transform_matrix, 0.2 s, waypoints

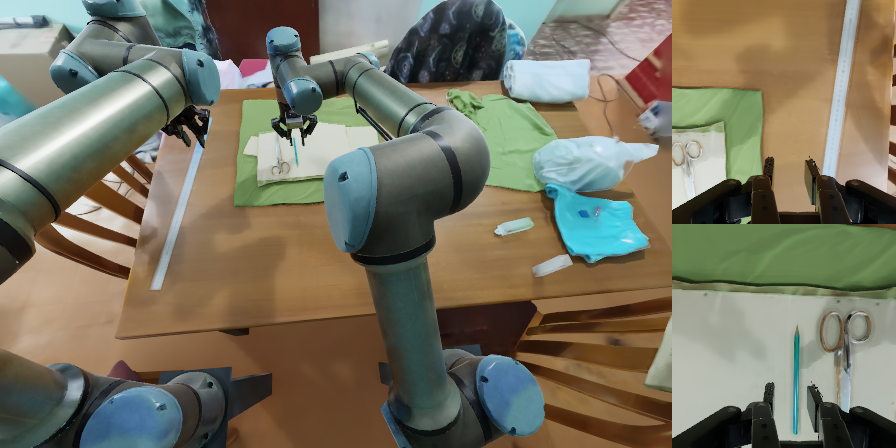R 713 51 74, 0 0 -100, -9 100 0, 32. L 607 304 200, 0 0 -100, -1 100 0, 31. Camera 73 0 757, 44 -7 -90, -8 -100 3
right matrix: -0.996 -0.091 0.001 0.713 -0.091 0.996 0.001 0.051 -0.001 0.001 -1.000 0.074; gripper: 0.032
left matrix: -1.000 -0.008 0.002 0.607 -0.008 1.000 0.000 0.304 -0.002 0.000 -1.000 0.200; gripper: 0.031

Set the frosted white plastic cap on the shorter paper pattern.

right matrix: -0.996 -0.090 0.004 0.712 -0.090 0.996 0.000 0.047 -0.004 0.000 -1.000 0.085; gripper: 0.054
left matrix: -1.000 0.005 -0.002 0.608 0.005 1.000 -0.001 0.304 0.002 -0.001 -1.000 0.200
